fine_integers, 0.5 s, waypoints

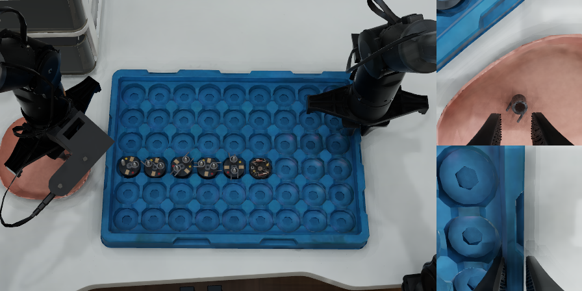R 271 -249 30, 1 0 -100, -9 -100 0, 12. L 263 173 44, 1 -1 -100, -74 68 -1, 18. Camera -160 -11 970, 40 -3 -91, -8 -100 0
27100,-24940,3032,-31352,1380,-166,1177,26316,17337,4350,-12627,28689,-149,1841

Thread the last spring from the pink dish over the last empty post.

27082,-24937,3028,-31354,1382,-154,0,26204,17796,3052,-13644,28255,-35,1714
